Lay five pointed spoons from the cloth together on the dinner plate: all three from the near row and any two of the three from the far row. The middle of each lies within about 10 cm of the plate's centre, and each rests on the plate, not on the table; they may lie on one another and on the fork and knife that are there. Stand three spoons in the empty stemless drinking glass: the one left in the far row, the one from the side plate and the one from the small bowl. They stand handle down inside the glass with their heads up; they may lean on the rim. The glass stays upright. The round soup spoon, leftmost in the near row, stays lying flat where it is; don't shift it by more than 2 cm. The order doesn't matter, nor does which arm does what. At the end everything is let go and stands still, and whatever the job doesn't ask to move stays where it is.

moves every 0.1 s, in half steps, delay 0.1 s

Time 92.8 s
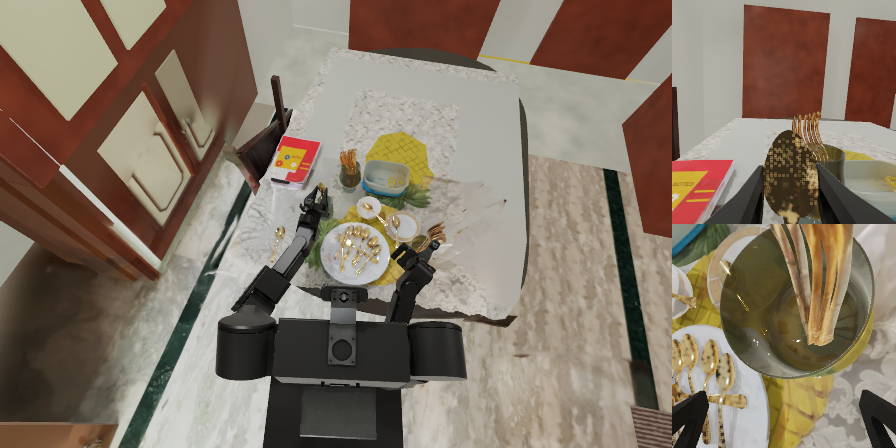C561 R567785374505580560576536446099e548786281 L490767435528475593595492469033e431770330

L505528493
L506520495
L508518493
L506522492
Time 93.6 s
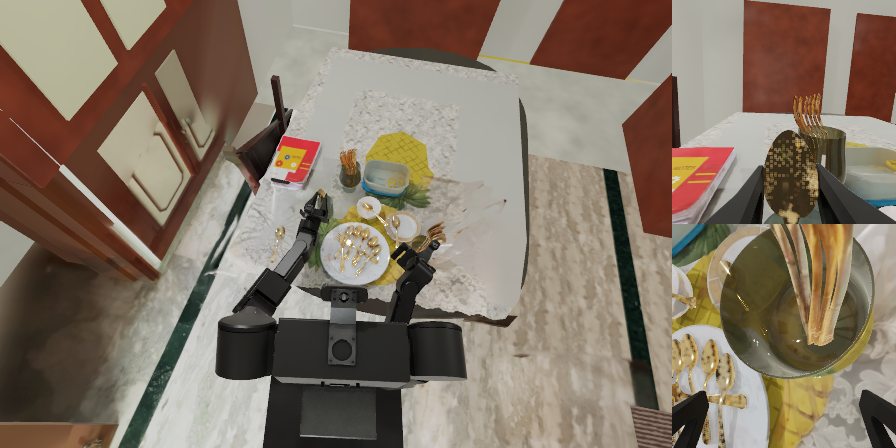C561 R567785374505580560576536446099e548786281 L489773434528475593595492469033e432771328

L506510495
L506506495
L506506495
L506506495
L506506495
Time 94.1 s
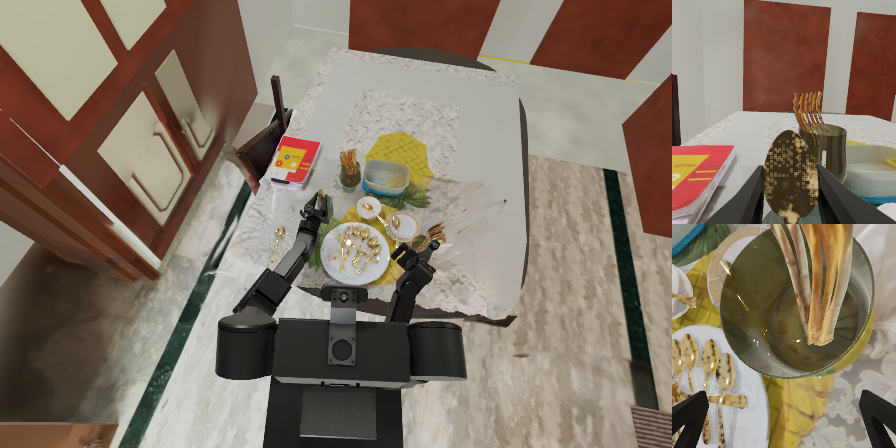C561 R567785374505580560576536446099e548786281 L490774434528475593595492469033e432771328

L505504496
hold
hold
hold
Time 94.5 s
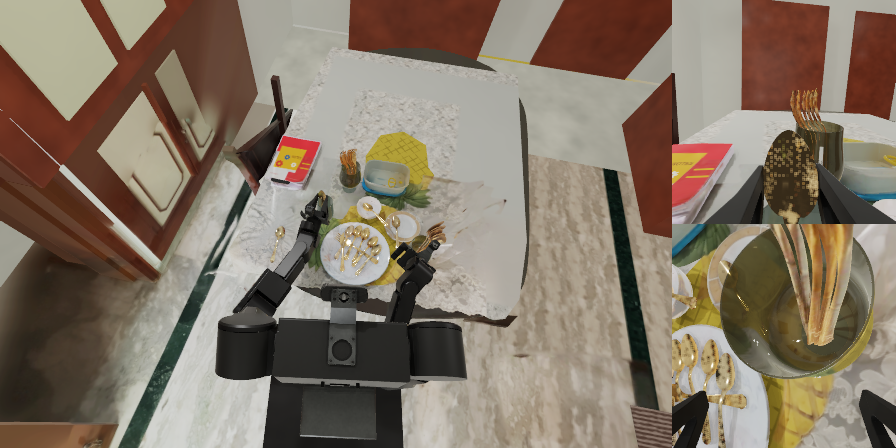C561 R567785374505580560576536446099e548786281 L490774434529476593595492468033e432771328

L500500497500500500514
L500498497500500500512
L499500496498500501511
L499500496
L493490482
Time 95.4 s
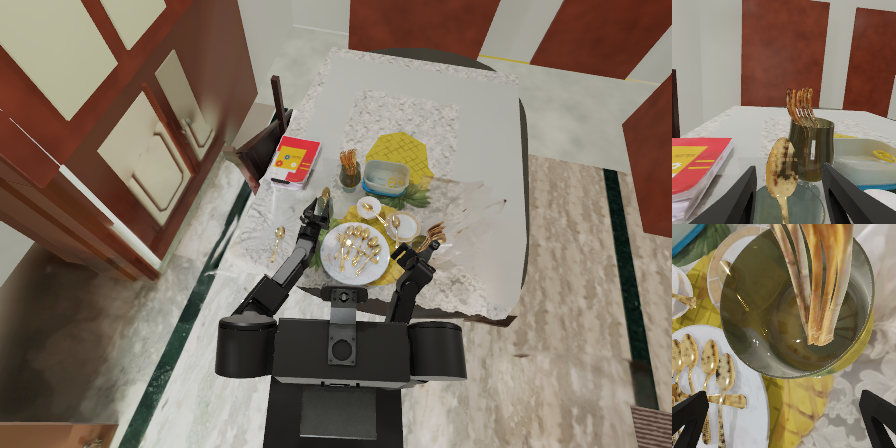C561 R567785374505580560576536446099e548786281 L489773425529479593595491469043e428773321

L479470455506500500508
L477466446504498502508
L475464440504500502505
L475474440503500500507
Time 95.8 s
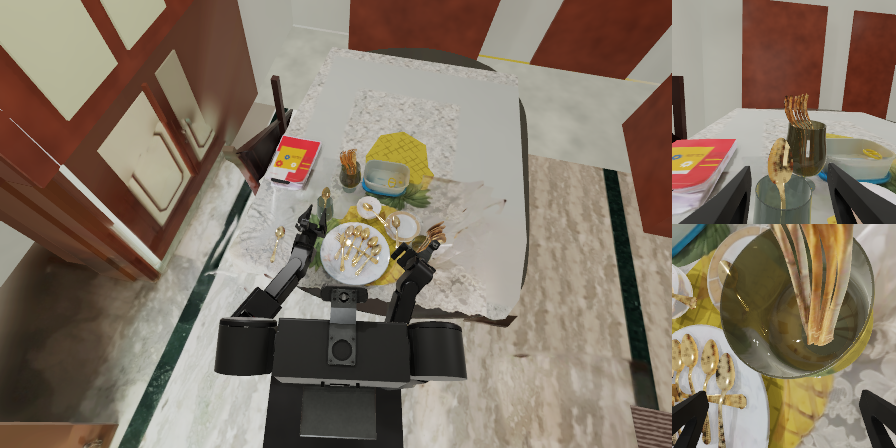C561 R567785374505580560576536446099e548786281 L487769416529478593595492468050e423775314

L474470448503500500507
L476468454
L477472461e480502462
L482480479e491502474
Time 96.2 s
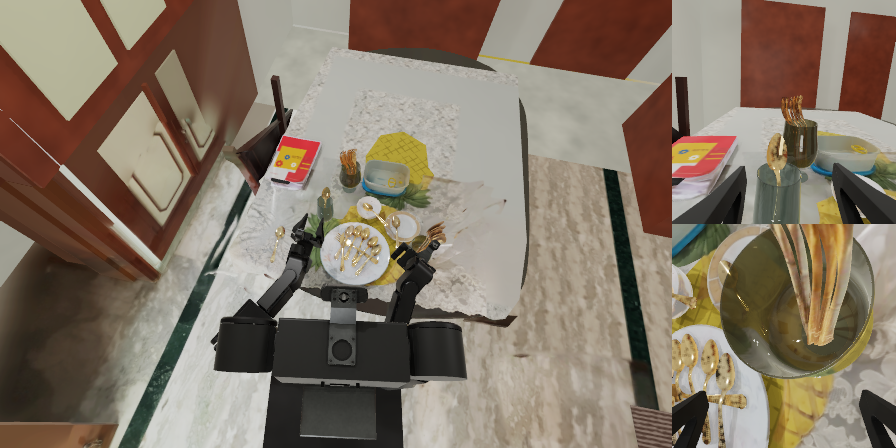C561 R567785374505580560576536446099e548786281 L483766405530478593594492468056e418775305

L483484483
L485484486
L484484482
L483488486
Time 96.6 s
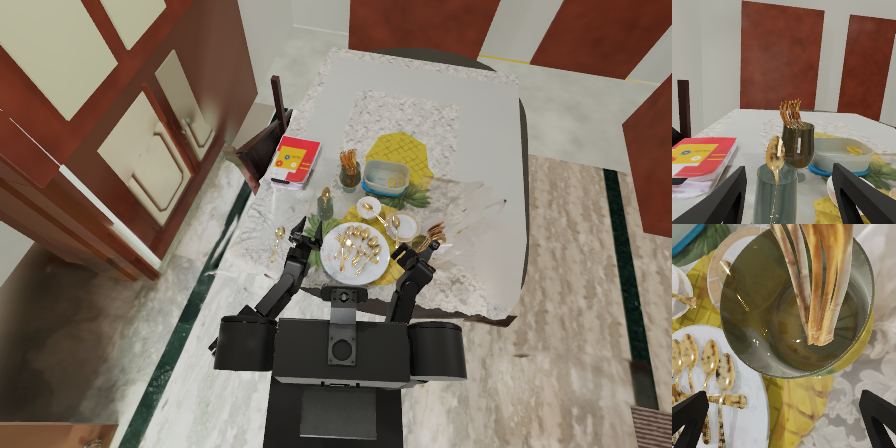C561 R567785374505580560576536446099e548786281 L483764402530478593594491467056e417776301

L484488487
L484488487
L483488486
L484490490
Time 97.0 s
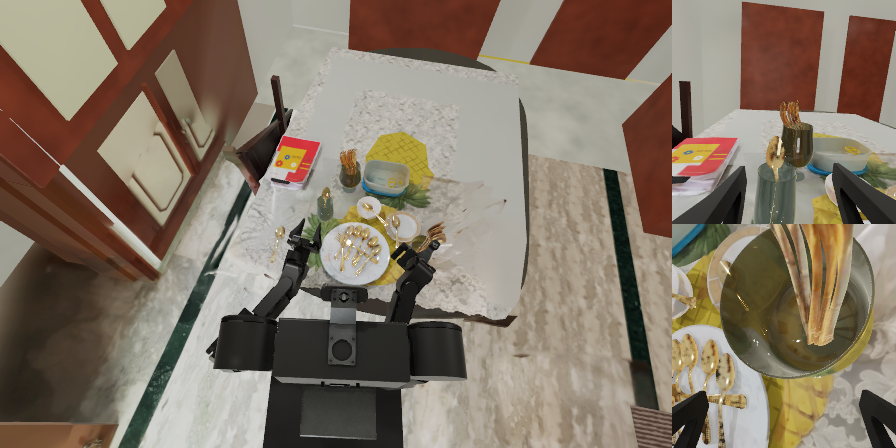C561 R567785374505580560576536446099e548786281 L482763399530478593594491467056e415776299

L486490496
L489492502
L487494503
L487494503
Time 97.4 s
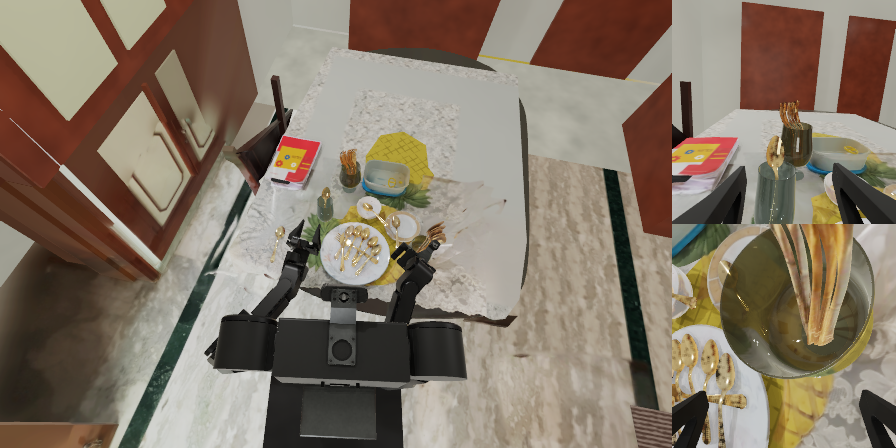C561 R567785374505580560576536446099e548786281 L481763398530478593594491467056e415776298

L487494503
L491496502
L496496501
hold
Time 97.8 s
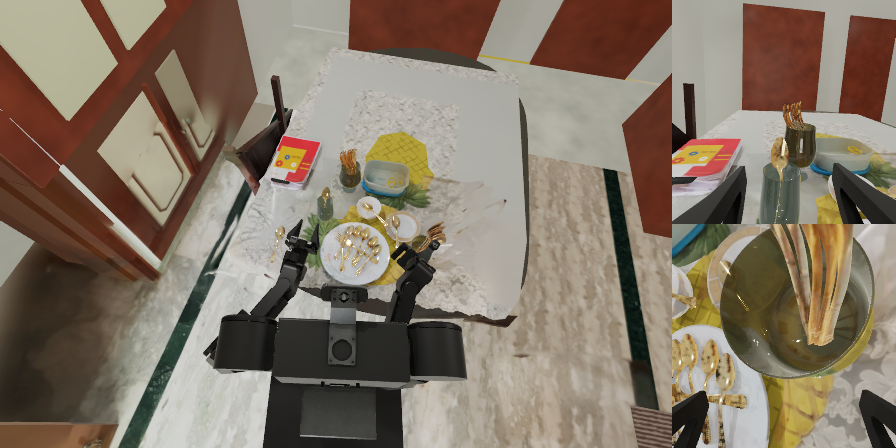C561 R567785374505580560576536446099e548786281 L480762398530477593594492468056e414775298

hold
hold
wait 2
R485496489499494490492
R469492477498488483492
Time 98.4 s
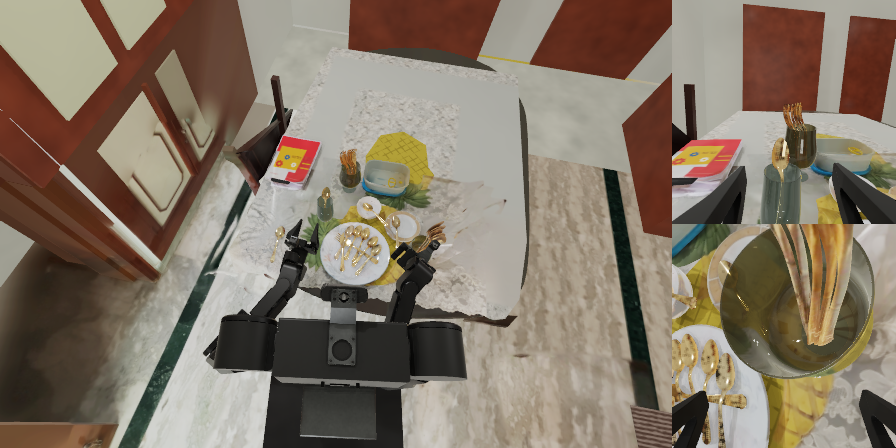C561 R568785374506580560576535445097e548786280 L480762398529477593594492468056e414775298

R451490474497482476478e533502468
R448486476499480472483e545502472
R453486498500472466474
R463490509498474467485
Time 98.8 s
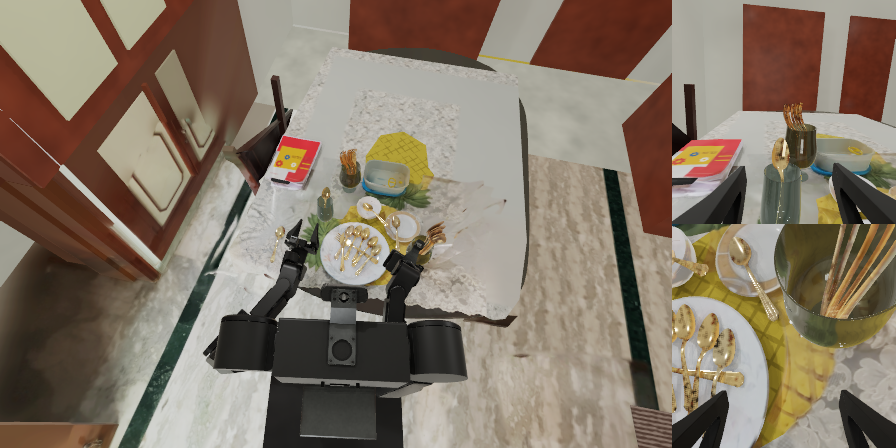C561 R559784371513580559587519454069e552786277 L480762398529477593594492468056e414775298

R464496523497474469476
R471502533497476469485e540500534
R477508544495476467480e545498546
R478506551494474466489
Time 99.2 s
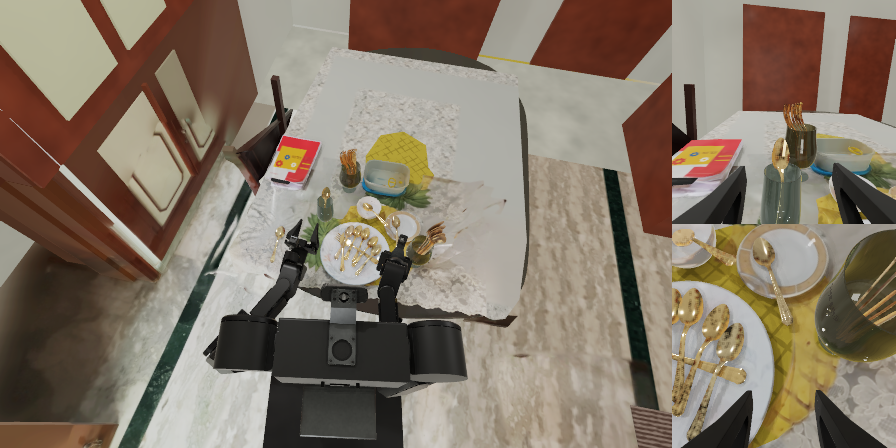C561 R553782376522576561596495471036e558786281 L480762398529477593594492468056e414775298

R481510554494474468490
R480512557492474467500
R489514560491476465500
R484514564489476469500
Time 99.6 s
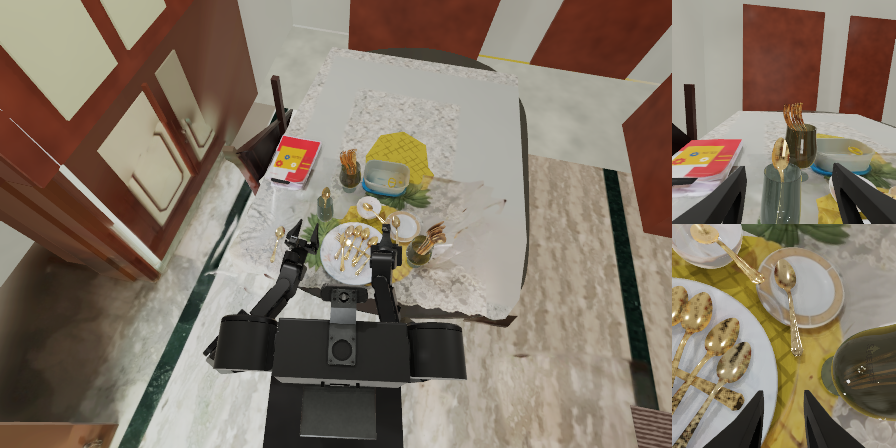C561 R550783385527574562596476487026e563785291 L480762398529477593594492468056e414775298

R488514566488476468500e511486565
R489514567488476468500e508484564
R489518567486476472500
R488516571485474471500
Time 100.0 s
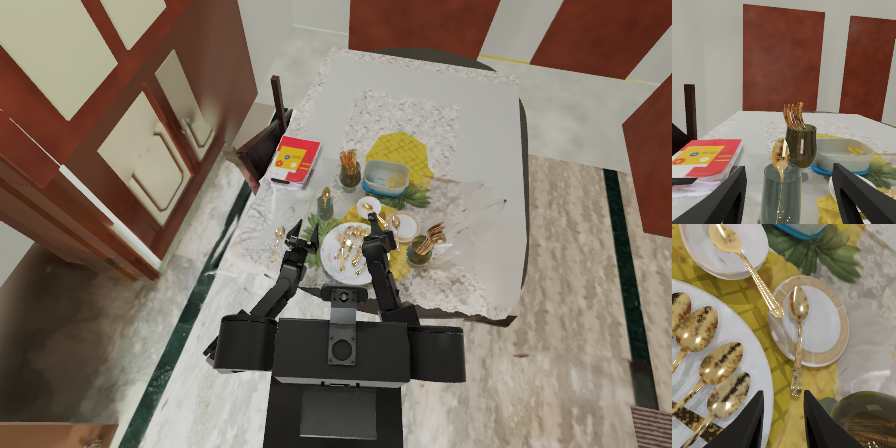C561 R546785399531572561589454509026e566781305 L480762398529477593594492468056e414775298

R495514573482476470500
R493518572481478472500e502468575
R492518570478478474500e492466573
R492522568475480477500
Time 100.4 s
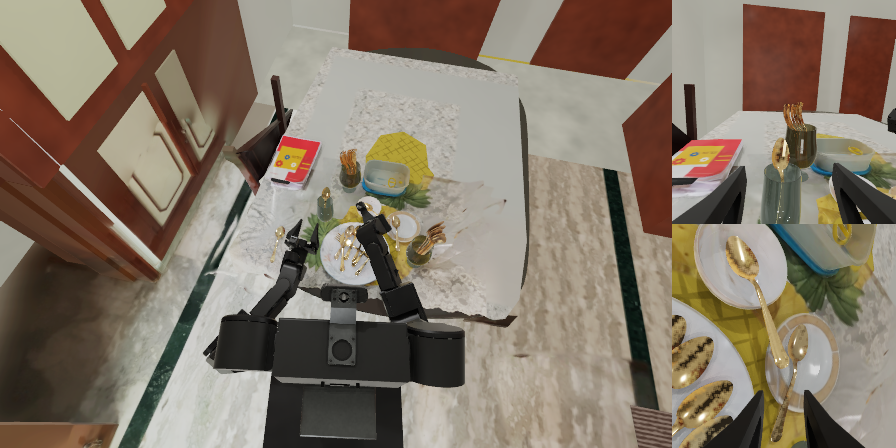C561 R545787412536573558574440530026e568775320 L480762398529477593594492468056e414775298

R485516566475480480500
R484512564472482480500
R482516555467484483500
R481518548464486483500
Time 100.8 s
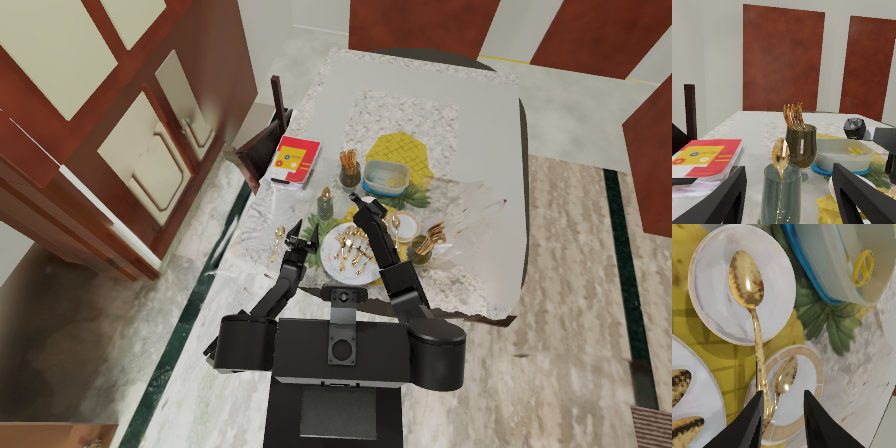C561 R543788423538577551562438548026e567767333 L480762398529477593594492468056e414775298

R490514528477492488500
R489514520475494493500
R486514517468492491500e465454549
R489516515475496493500e467464539
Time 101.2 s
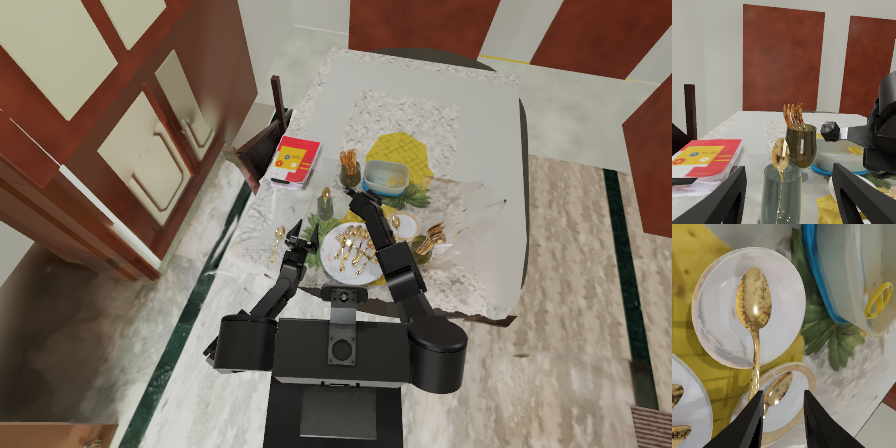C561 R541790430540583539553444563026e564758344 L480762398529477593594492468056e414775298

R486500517482500497500
R495506510476500494500
R500516506480500496500
R495516504493500501500
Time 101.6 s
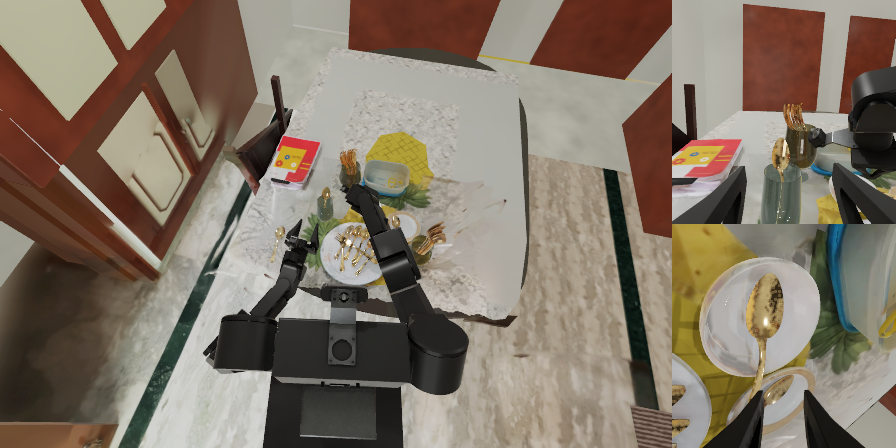C561 R539791433544585528549451572026e559751351 L480762398529477593594492468056e414775298

R502522499
R502522499
R503522497
R504520499
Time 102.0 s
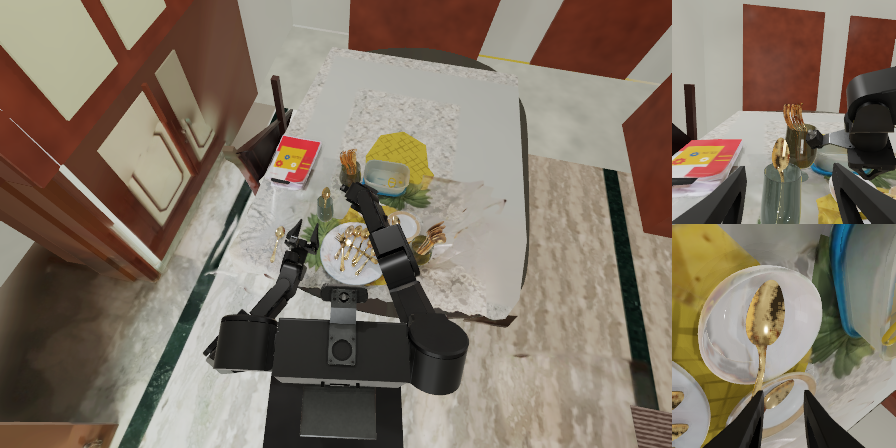C561 R539793434543586527550453573026e558749353 L480762398529477593594492468056e414775298

R504514499
R504510499
R503504500
R502504499
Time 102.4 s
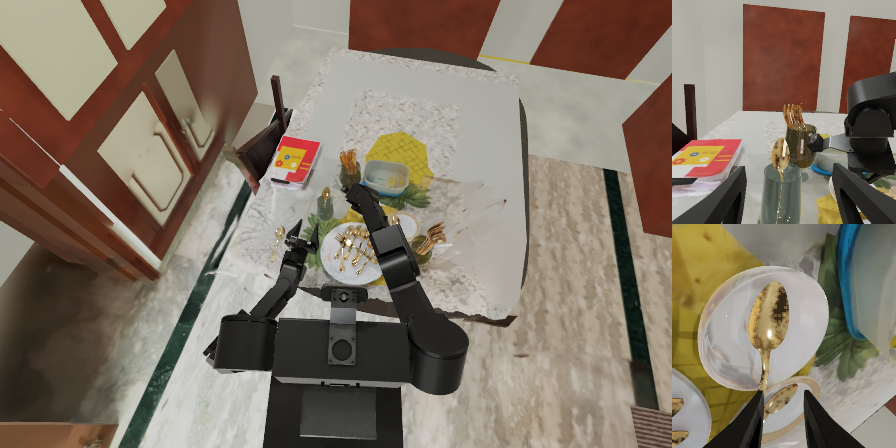C561 R539795433542587527550453573026e558749353 L480762398529477593594492468056e414775298

R502504499
R502504499
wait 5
R500516503497502500500
R498530504496502498500
R496538498492502497500
R490522504
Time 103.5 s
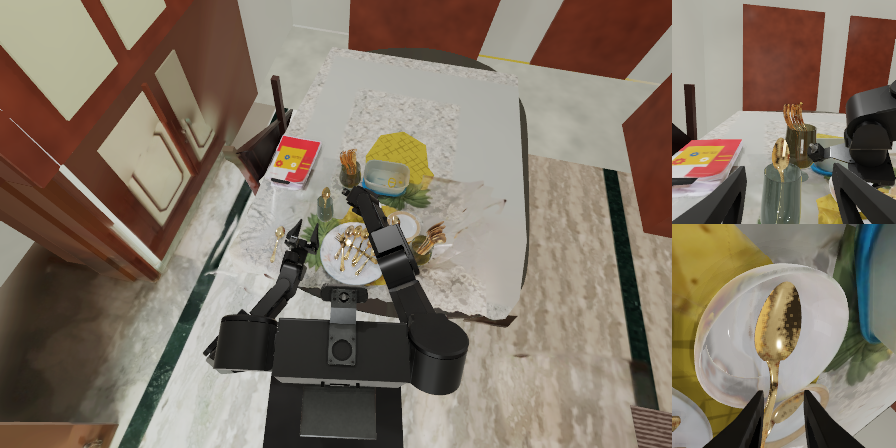C561 R540801433544587523551455573026e557748354 L480762398529477593594492468056e414775298

R491514505497502500500
R496508501
R496508501497500500500
R495508504497500500500
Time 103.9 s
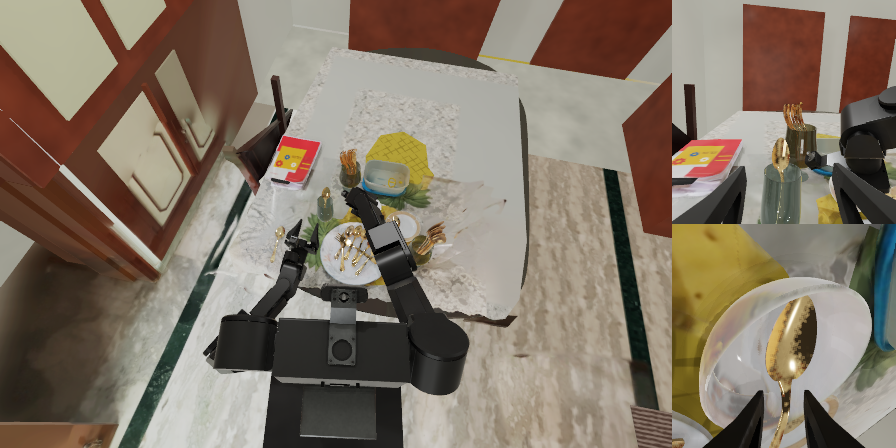C561 R540804433544587522551455573026e555745355 L480762398529477593594492468056e414775298

R497508503
R497508503
R497510500497500500500
R496506498
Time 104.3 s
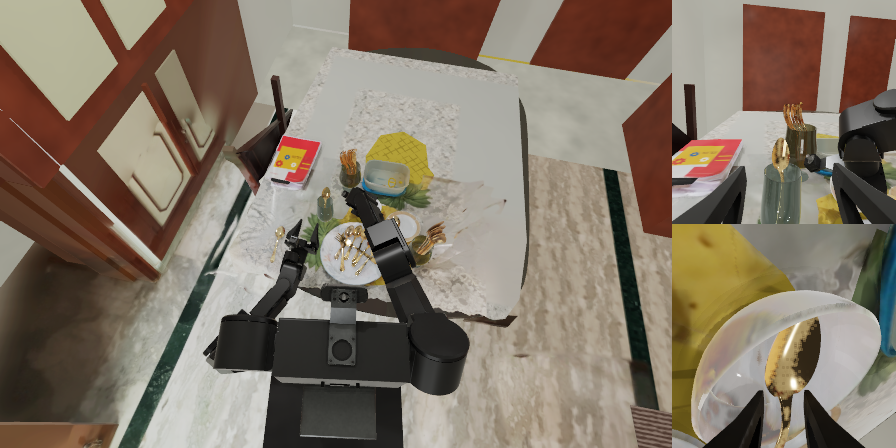C561 R540806434545587521552456574026e554743357 L480762398529477593594492468056e414775298

R494500500
R493498501
R493498501
R493498501
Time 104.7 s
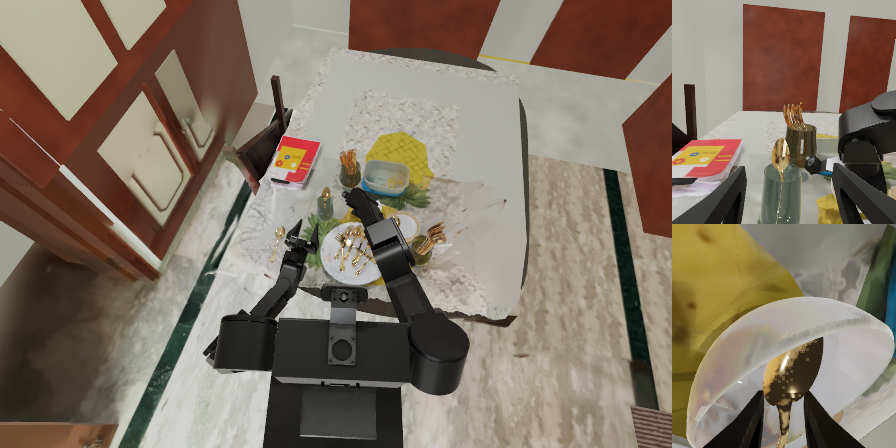C561 R541807434545587519552457574026e554742357 L480762398529477593594492468056e414775298

R493498501
R493498501
R496498501
hold
hold
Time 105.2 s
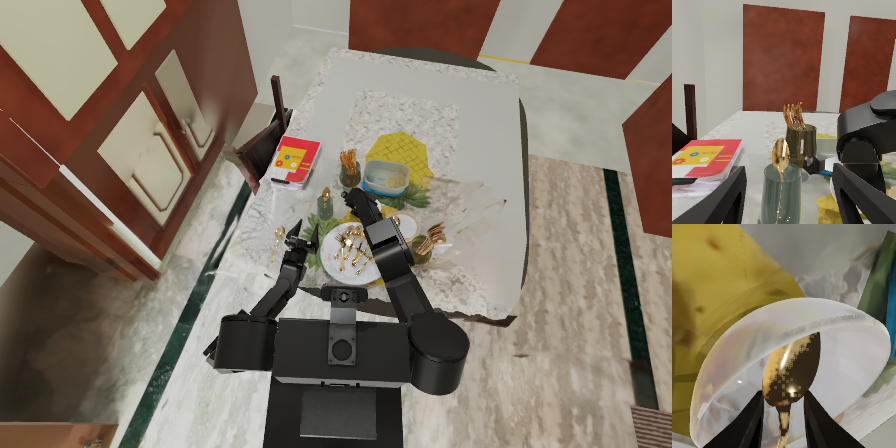C561 R540807434545587520552457574026e553742357 L480762398529477593594492468056e414775298

hold
hold
hold
hold
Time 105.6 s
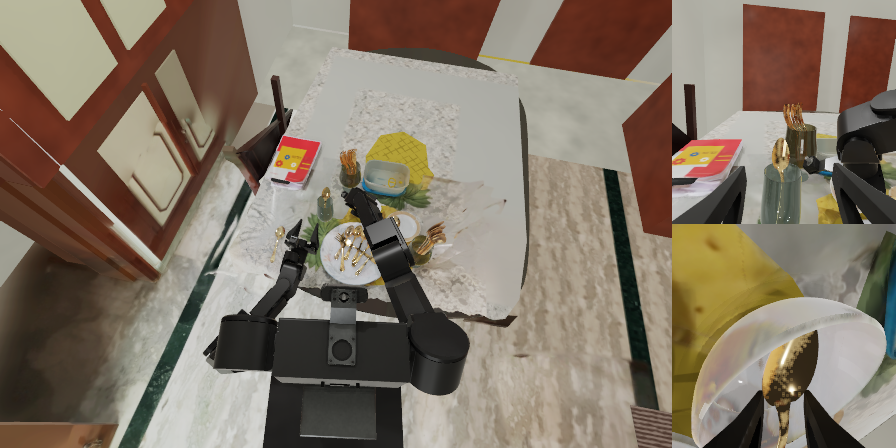C561 R540806434545587520552457574026e553742357 L480762398529477593594492468056e414775298

R502498499
R505498496
R505498496500500500475
R504496502500502500475
R503502497500502500488
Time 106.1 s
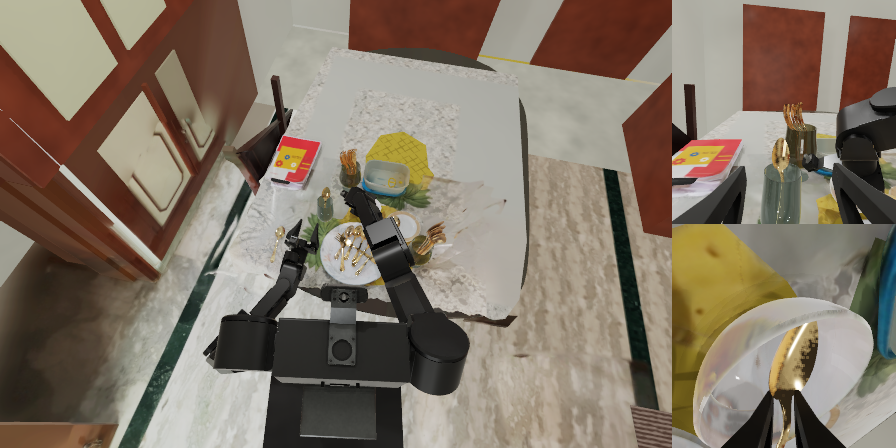C561 R539805435544587521551456574009e553742357 L480762398529477593594492468056e414775298

R506504495500502500492
R506504495500502500492
R503504495498500501492
R505504496
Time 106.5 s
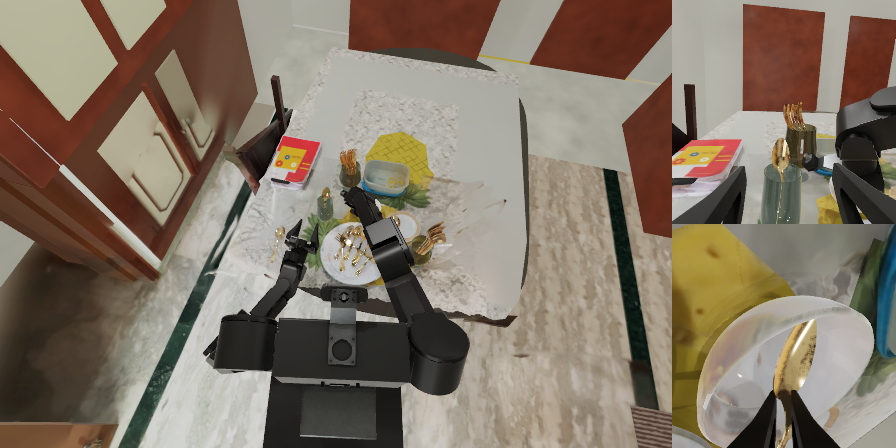C561 R539805434544587521551456574009e553742357 L480762398529477593594492468056e414775298

R506504498
R507490496
R508476493
R502454499
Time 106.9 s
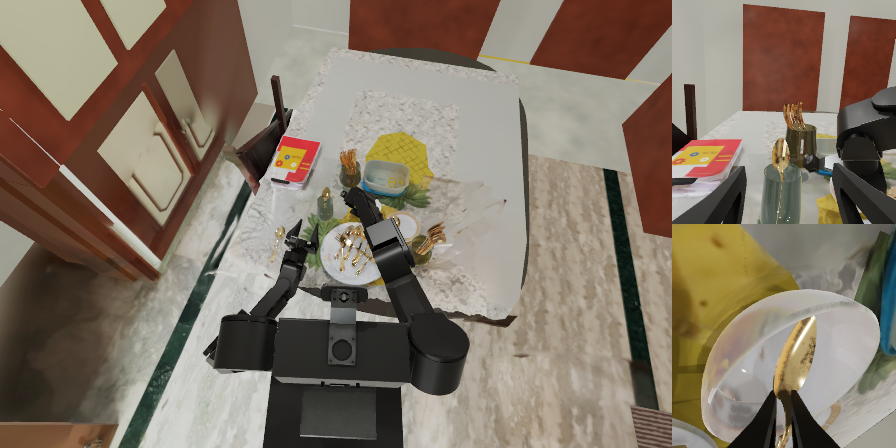C561 R540804433546587519551457575009e554744356 L480762398529477593594492468056e414775298

R491438505
R486434512505500503492
R491440511505500503492
R495462507
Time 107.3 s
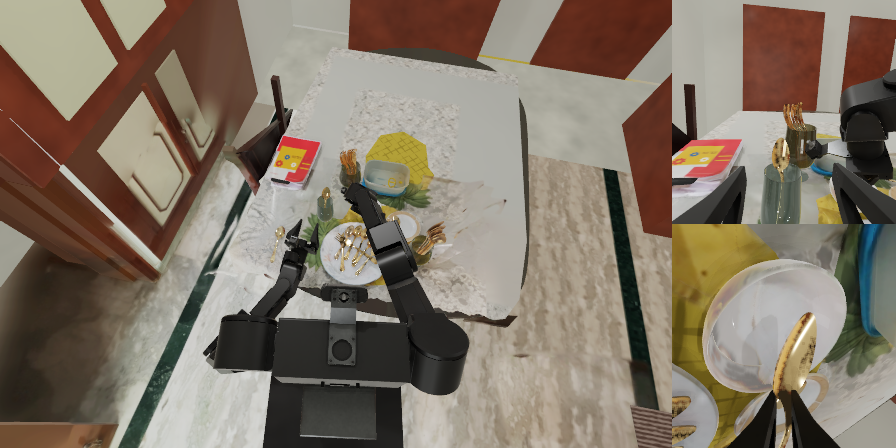C561 R539795432546587519551457575009e556746355 L480762398529477593594492468056e414775298

R498478510
R501494504
R503496503
R503496503
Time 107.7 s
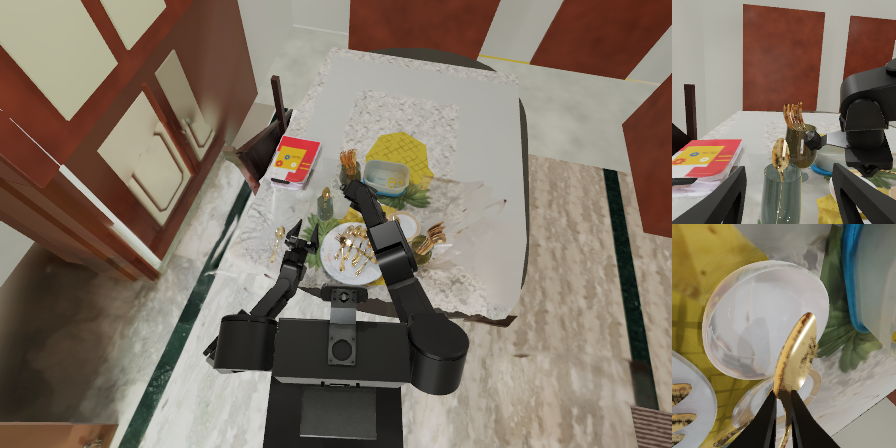C561 R539793433545587520551456574009e556746355 L480762398529477593594492468056e414775298

R503496503
R501496502
R500496503
R500496503
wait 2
R490500506508496506492
R479500513513490512492
R466496516520486520492
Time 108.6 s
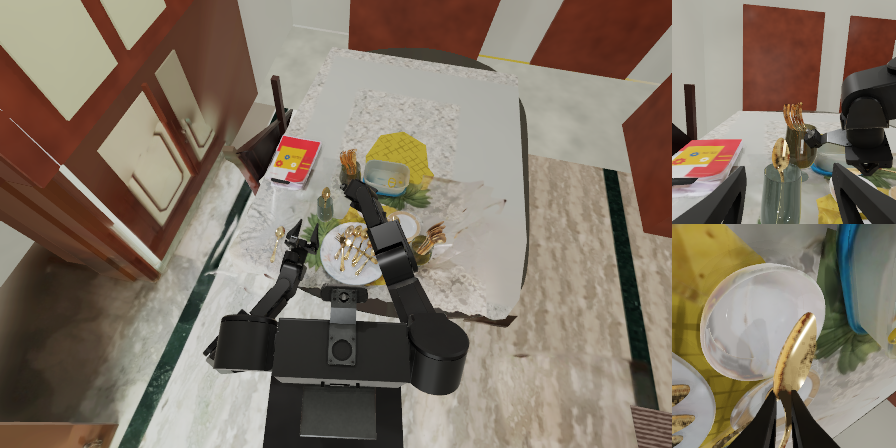C561 R537792434541588525551455573009e557747354 L480762398529477593594492468056e414775298

R459498514522484523492
R455488512525482526492
R454478511525482526492
R455466510525482526492
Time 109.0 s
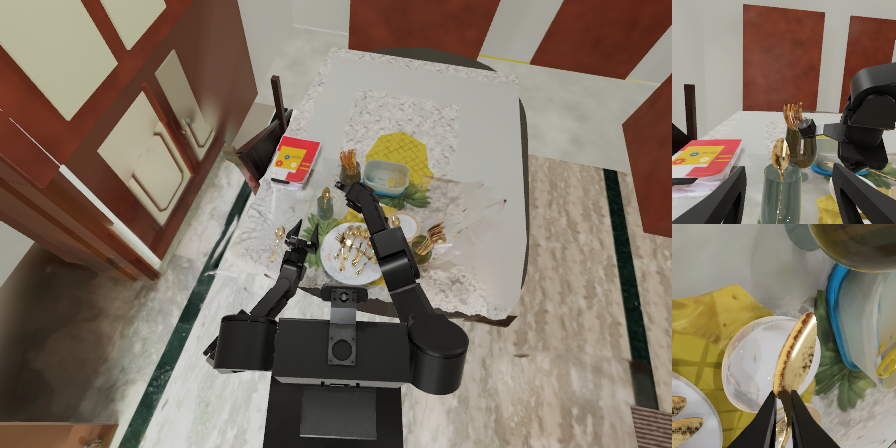C561 R530791437523589540552454572009e559751351 L480762398529477593594492468056e414775298

R451462508524480527492
R451458505523482530492
R453458501522484531492
R456456498521484530492e525512486
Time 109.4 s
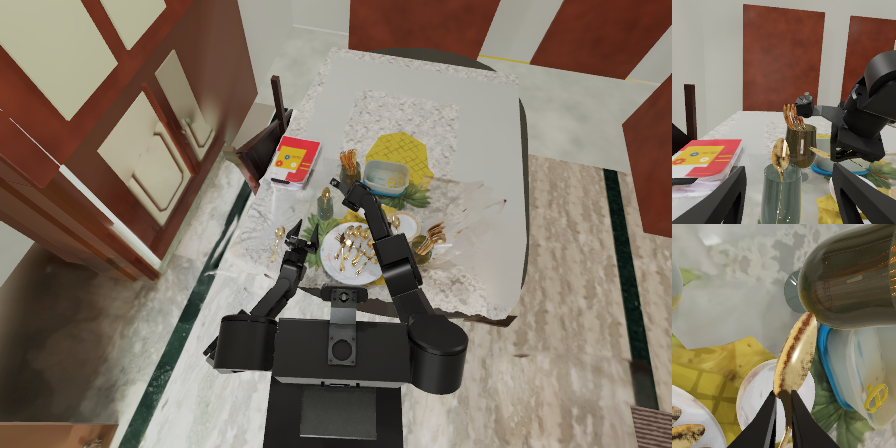C561 R520784439499583555552453572009e562755347 L480762398529477593594492468056e414775298

R456454498521484530492e526506491
R462452499524482524492
R452454494521482530492
R451458489518482530492
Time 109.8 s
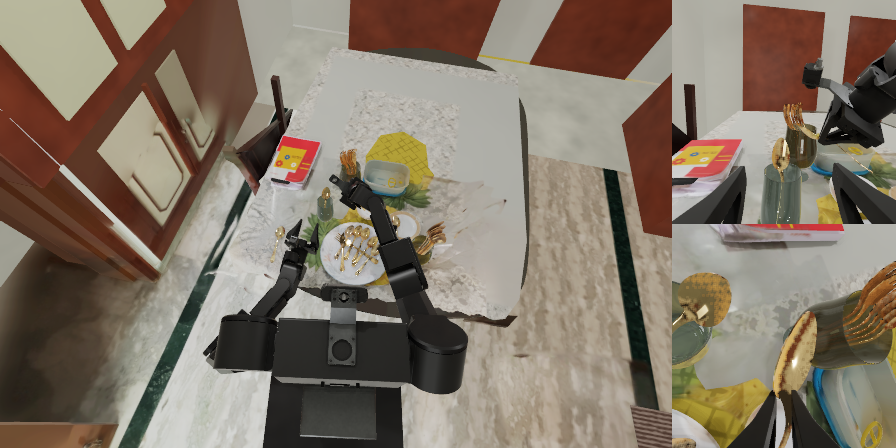C561 R510773439472570566554455571009e566757345 L480762398529477593594492468056e414775298

R457458493518484530492
R464458495519486531492
R465462493518486532492
R481482493509492519492
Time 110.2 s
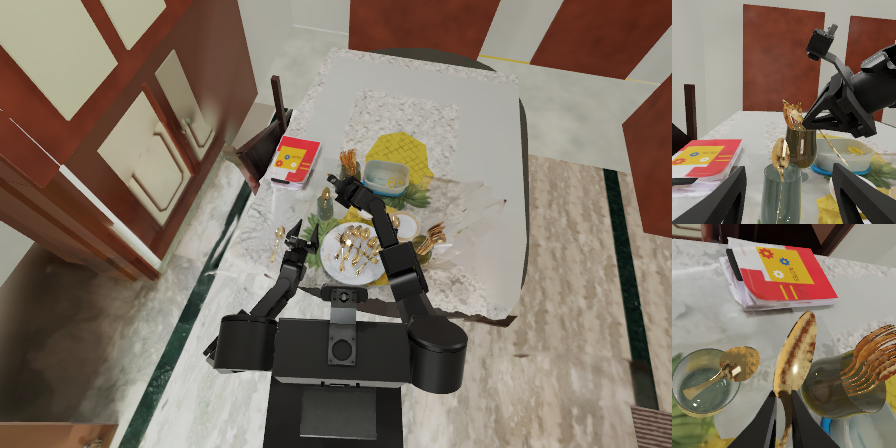C561 R502765438452555569555458572009e566759343 L480762398529477593594492468056e414775298

R496498495
hold
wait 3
R489492496507494508492
R478480496512490514492
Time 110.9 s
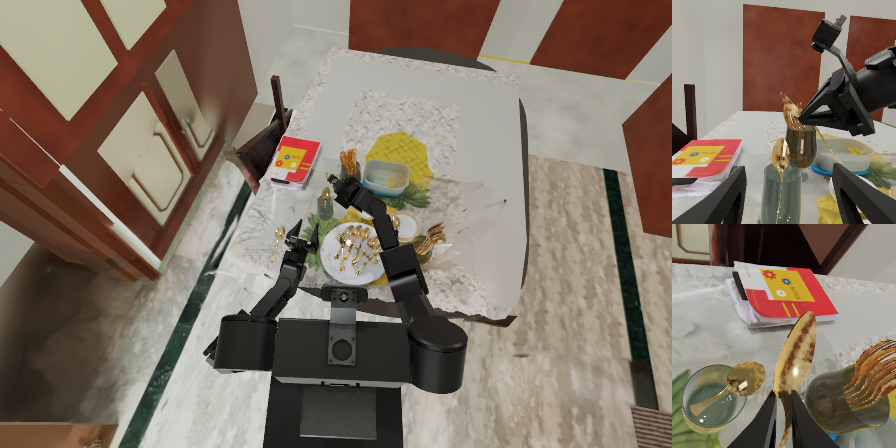C561 R500763437447549569556459572009e566760342 L480762398529477593594492468056e414775298

R472478492514488519492
R468478491517484525492
R472488490516484528492
R478496493514488528492
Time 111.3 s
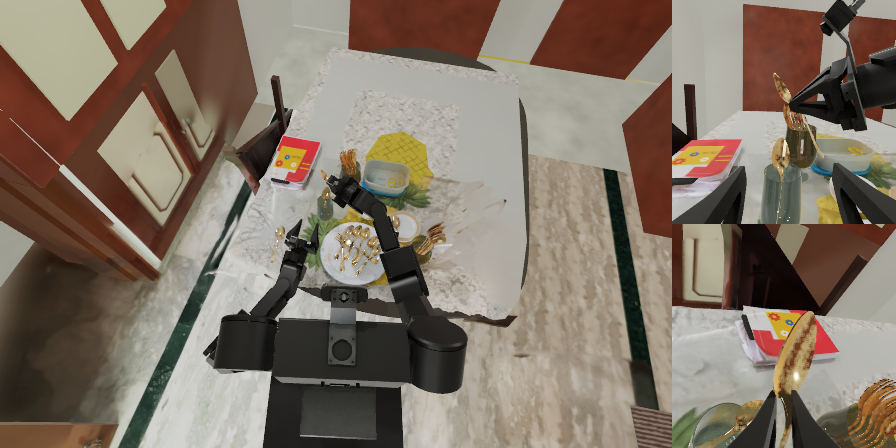C561 R494755435431526567556460573009e567761340 L480762398529477593594492468056e414775298

R485506495512490526492
R487512498511490528492e507502496
R493514501511492528492
R493514501509492526492
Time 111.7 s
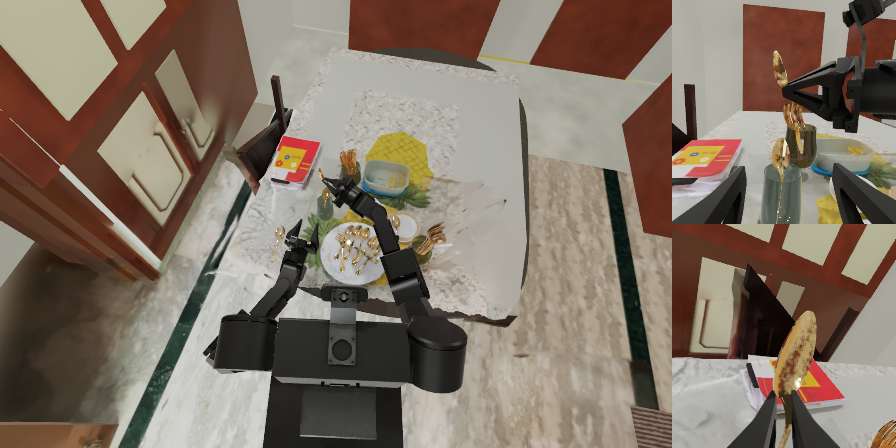C561 R491751434422500563559464573009e568762339 L480762398529477593594492468056e414775298

R494528500506494522492
R493540498503496516492
R493566492498498507492
R492580488
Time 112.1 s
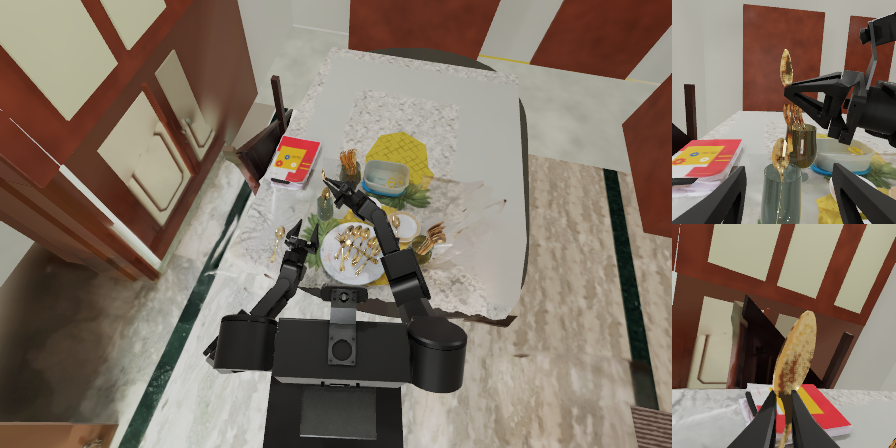C561 R492753434422485560562469572009e568763338 L480762398529477593594492468056e414775298

R493584485
R493578485
R492556491
R493550492
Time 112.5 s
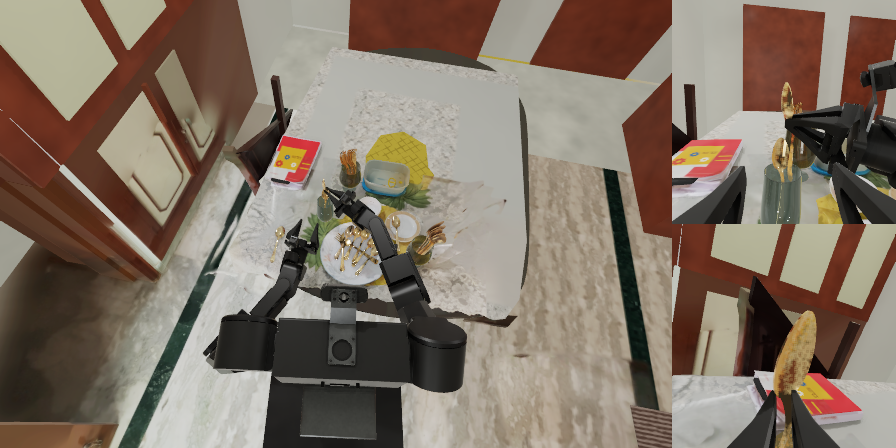C561 R492765432422486561562470573009e568765336 L480762398529477593594492468056e414775298

R493544492
R492548491
R491548489
R491536492
